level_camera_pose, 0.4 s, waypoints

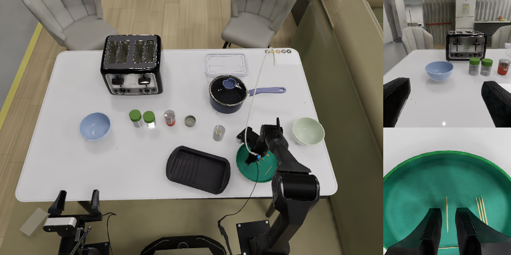R 269 948 349, 0 100 -2, 71 1 70, 14. L -352 790 162, -4 7 100, 100 5 4, 82. Camera 975, 1 89 45, 100 -1 0
R567737337500600498571501570014 L412698290496507600600505504082

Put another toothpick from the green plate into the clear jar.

R566740338500600500571500571014
